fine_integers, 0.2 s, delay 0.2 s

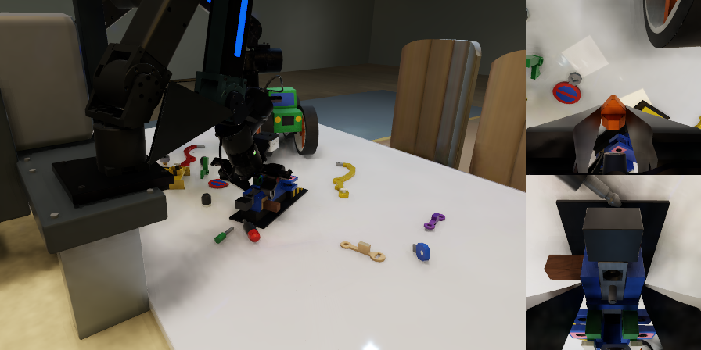R 292 -154 48, 47 19 -86, -38 93 -1, 51. L 414 49 119, -12 -22 -97, 87 -49 1, 25. Camera -146 -737 383, 56 74 -37, 79 -61 0
29242,-15387,4793,-5086,25710,1290,5136,41443,4903,11893,25843,15006,-3303,2451

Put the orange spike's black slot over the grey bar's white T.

29333,-15403,4796,-5076,25691,1266,2790,41451,4901,11911,25847,15015,-3308,1230
